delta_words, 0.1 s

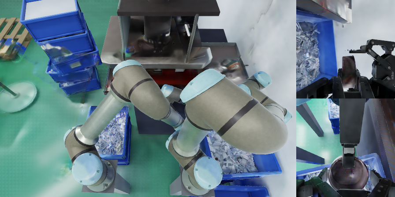R 394 874 479, -34 94 5, 16 0 99, 88. L 365 865 480, 93 34 -14, 34 -94 -5, 28. Camera 837, -1 85 53, 100 2 0

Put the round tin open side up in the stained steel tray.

R right 0 close 40 L right 0 tipaway 0 close 28
